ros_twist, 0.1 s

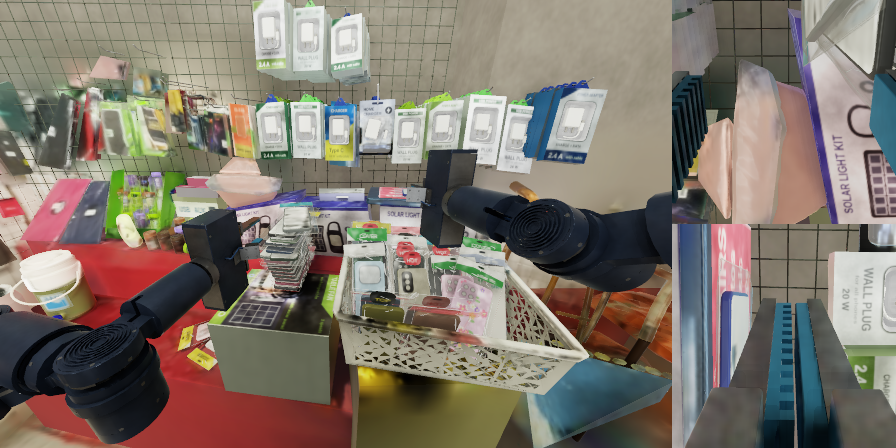R 651 -171 572, 99 9 -9, 9 0 100, 2. L 600 188 483, 98 -18 0, 0 0 -100, 45. Base. Camera 138 3 690, 93 1 -38, 2 -100 0

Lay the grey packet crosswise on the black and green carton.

right_twist: {linear: {x: 0.000, y: 0.000, z: 0.000}, angular: {x: 0.00, y: 0.00, z: 0.00}}
right_gripper: {position: 0.002}
left_twist: {linear: {x: 0.081, y: -0.148, z: -0.026}, angular: {x: 0.02, y: 0.01, z: 0.33}}
left_gripper: {position: 0.045}
cmd_vel: {linear: {x: 0.000, y: 0.000}, angular: {z: 0.00}}
